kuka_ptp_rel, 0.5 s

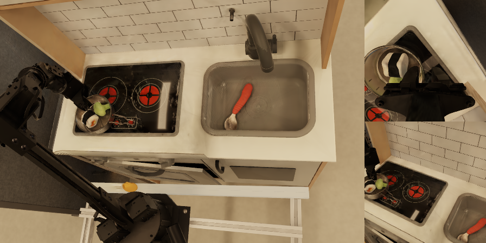R joints 39 30 12 2 46 76, 271 221 98, 0 0 -100, 63 77 0, 22. Camera -3 -250 767, 30 28 -91, 8 -96 -27

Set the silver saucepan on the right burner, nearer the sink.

PTP_REL {A1 0.08, A2 -1.42, A3 -0.64, A4 -0.35, A5 1.07, A6 0.64}
GRIP(0.0)
